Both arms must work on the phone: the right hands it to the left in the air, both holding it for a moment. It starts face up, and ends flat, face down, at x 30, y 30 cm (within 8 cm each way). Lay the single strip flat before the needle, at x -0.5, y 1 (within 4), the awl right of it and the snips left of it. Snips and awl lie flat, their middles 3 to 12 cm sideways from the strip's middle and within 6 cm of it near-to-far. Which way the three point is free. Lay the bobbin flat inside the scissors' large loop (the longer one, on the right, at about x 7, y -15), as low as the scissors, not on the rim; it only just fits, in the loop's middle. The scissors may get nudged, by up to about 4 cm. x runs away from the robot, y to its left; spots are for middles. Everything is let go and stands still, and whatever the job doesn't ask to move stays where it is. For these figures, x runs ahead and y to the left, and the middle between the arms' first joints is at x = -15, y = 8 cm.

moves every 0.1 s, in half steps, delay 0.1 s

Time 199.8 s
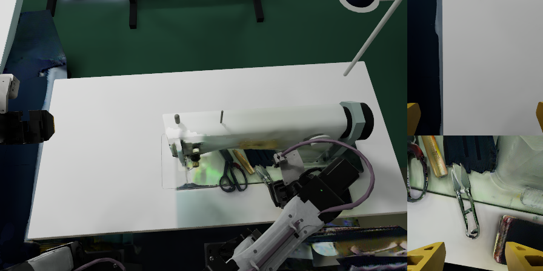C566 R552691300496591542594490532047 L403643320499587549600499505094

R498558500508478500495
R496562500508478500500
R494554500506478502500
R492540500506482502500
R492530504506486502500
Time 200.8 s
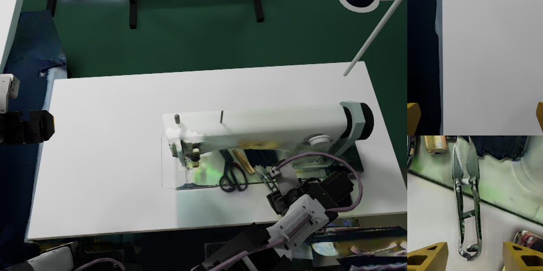C566 R553708300488590542588490547042 L403643320499587549600499505094

R489518509506492504500
R490514507506494504500
R488508505504494504500
R488504503504496504500
R490504503504496504500
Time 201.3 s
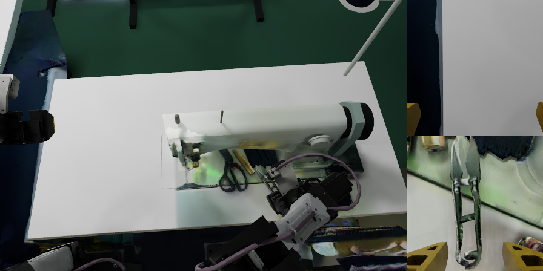C566 R553711301487590543587490548042 L403643320499587549600499505094

R490502505504496504500
R490502505504496504500
R492502504
R494502502
R496500502
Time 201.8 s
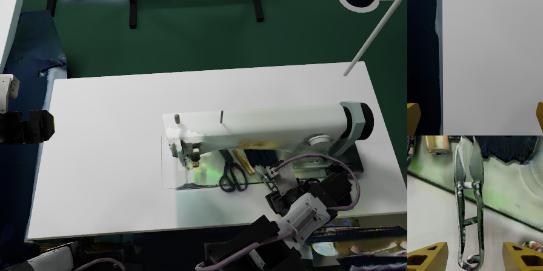C566 R552711301485589543587491549042 L403643320499587549600499505094

hold
hold
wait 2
R500506502498500502500
R500512504498500504500
R498512504
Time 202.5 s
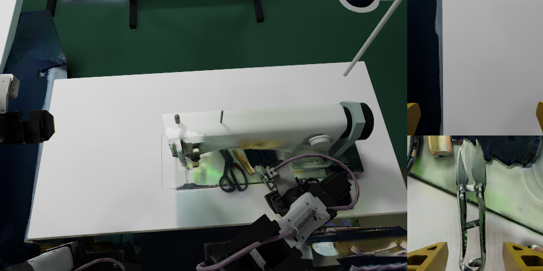C566 R552712301484589544586491550042 L403643320499587549600499505094

R498512502496502506500
R496514502496502506500
R498512502496504506500
R498510504496504506500
R496512504496504506500
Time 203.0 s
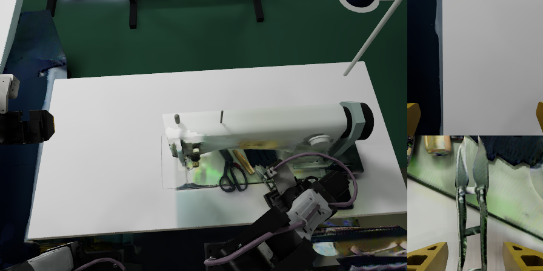C566 R551714302481589542586494551042 L403643320499587549600499505094

R496514504496504506500
R498512502494506506500
R496514500494506508500
R498512498494506506500
R500500500500500500500
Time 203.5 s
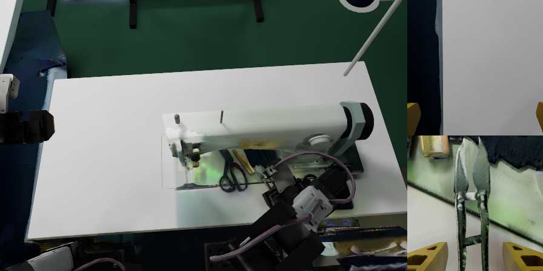C566 R551716304478589541586498551042 L403643320499587549600499505094

R500500500500500500500
hold
hold
R500500500500500500470
R500500500500500500470
R500500500500500500486
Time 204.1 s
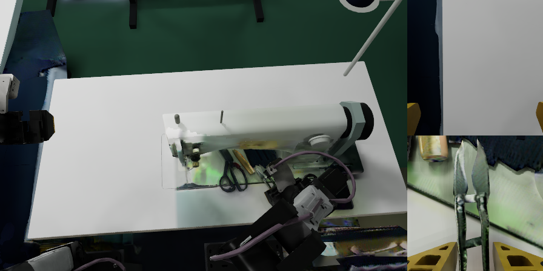C566 R551716304478588541586498551025 L403643320499587549600499505094

R500500500500500500490
R500500500500500500490
R500500500500500500490
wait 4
R509476490505504490490
R517454481509506480490
R489448481509498482490
R459458486505490488490
